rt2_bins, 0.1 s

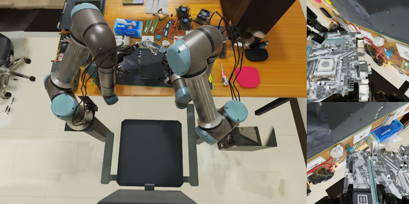R 366 -100 157, 96 23 -19, -9 82 57, 41. L 405 97 175, 65 -75 -11, 50 53 -68, 19. Camera -273 -15 1066, 34 0 -94, 2 -100 1

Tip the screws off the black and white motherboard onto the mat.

0 131 127 129 130 136 128 252 131 127 130 130 136 128 254
